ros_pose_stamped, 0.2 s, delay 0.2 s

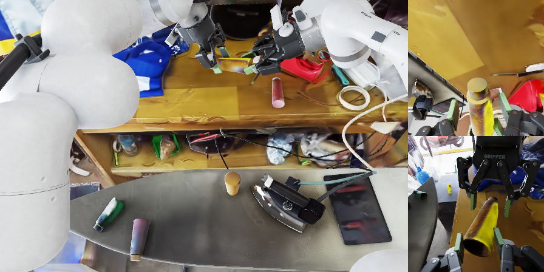R 691 -46 137, -10 89 -44, 99 10 0, 51. L 712 28 120, -15 -43 -89, 95 -31 -1, 66. Camera -5 -9 845, 53 9 -84, 5 -100 -8
right_pose: {position: {x: 0.6912, y: -0.0456, z: 0.1366}, orientation: {x: -0.569, y: -0.630, z: -0.352, w: 0.394}}
right_gripper: {position: 0.0507}
left_pose: {position: {x: 0.7124, y: 0.0282, z: 0.1198}, orientation: {x: 0.786, y: 0.573, z: -0.190, w: 0.134}}
left_gripper: {position: 0.0658}

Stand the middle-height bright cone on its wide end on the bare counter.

right_pose: {position: {x: 0.6910, y: -0.0457, z: 0.1367}, orientation: {x: -0.569, y: -0.631, z: -0.352, w: 0.394}}
right_gripper: {position: 0.0109}
left_pose: {position: {x: 0.7135, y: 0.0263, z: 0.1196}, orientation: {x: 0.786, y: 0.572, z: -0.192, w: 0.137}}
left_gripper: {position: 0.0662}
